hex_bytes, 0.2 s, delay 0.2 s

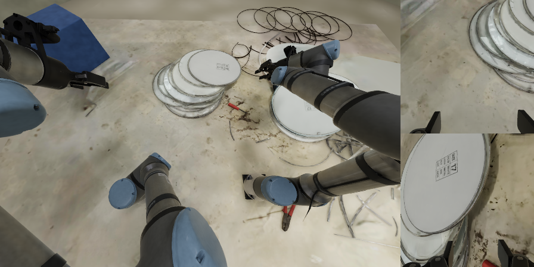R 379 549 592, -54 75 37, 77 63 -15, 54. L -368 343 302, 1 88 48, 100 -2 2, 87. Camera 772, 2 94 34, 100 -2 0

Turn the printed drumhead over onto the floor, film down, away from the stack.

94A87196F8DE7D28A190780080080080080080000A
